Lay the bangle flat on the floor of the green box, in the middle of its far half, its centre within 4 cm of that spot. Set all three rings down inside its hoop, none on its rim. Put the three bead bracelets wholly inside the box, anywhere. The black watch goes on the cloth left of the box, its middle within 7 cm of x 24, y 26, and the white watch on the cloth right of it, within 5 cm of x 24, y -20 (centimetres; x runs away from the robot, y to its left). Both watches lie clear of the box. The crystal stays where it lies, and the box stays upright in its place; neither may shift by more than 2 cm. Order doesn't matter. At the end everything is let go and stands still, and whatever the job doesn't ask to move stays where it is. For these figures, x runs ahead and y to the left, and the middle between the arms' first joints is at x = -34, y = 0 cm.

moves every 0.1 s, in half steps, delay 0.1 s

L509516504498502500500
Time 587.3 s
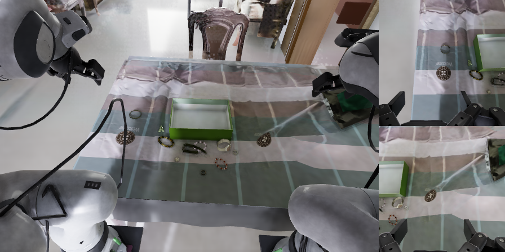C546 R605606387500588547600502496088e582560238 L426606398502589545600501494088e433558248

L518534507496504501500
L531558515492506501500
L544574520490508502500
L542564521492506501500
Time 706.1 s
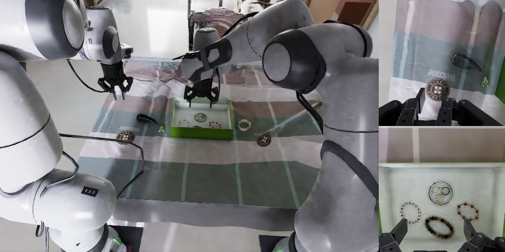C546 R518676451500600499600500495088e565556356 L431658444500600499599501511030e435536338

R506458466
R506488479
R506504487
R502506491
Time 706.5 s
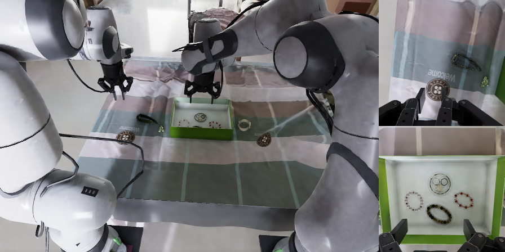C546 R518668447500600499600500495088e567550350 L431658444500600499599501511030e435536338

R501502496
R500500498
hold
hold
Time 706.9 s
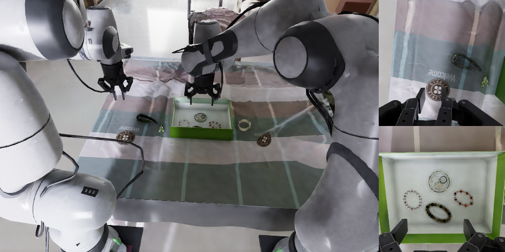C546 R518669446500600499600500494088e567550350 L431658444500600499599501511030e435536338

R503496504
R503498504
hold
hold
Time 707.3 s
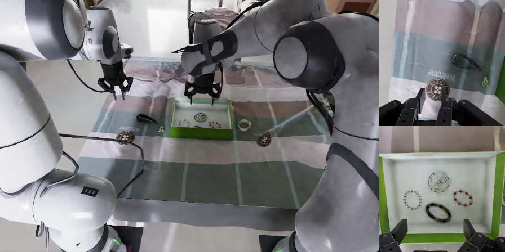C546 R518668446501600499600499493088e567550349 L431658444500600499599501511030e435536338

hold
hold
hold
hold
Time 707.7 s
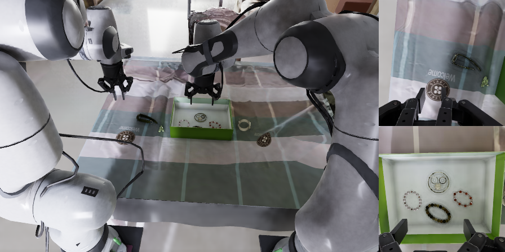C546 R519668446500600500600500493088e567550349 L431658444500600499599501511030e435536338

hold
hold
hold
hold
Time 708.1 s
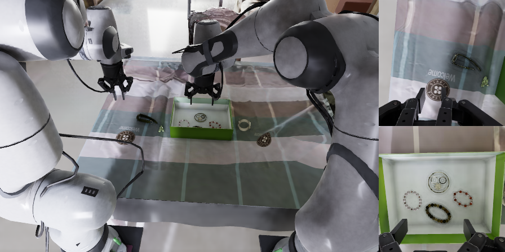C546 R518668446500600500600500493088e567550349 L431658444500600499599501511030e435536338

hold
hold
hold
hold
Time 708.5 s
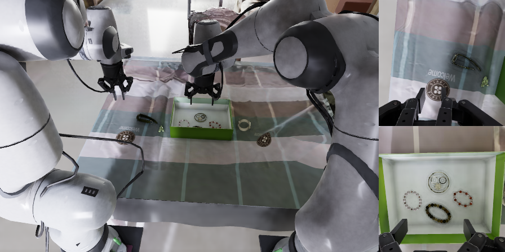C546 R518668446500600500600500493088e567550349 L431658444500600499599501511030e435536338

hold
hold
hold
hold
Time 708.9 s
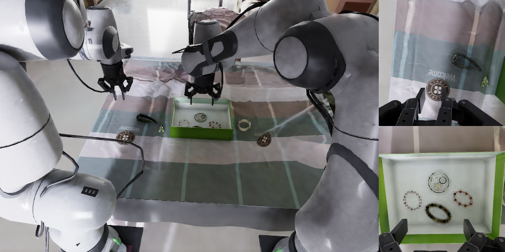C546 R518668446500600500600500493088e567550349 L431658444500600499599501511030e435536338

done
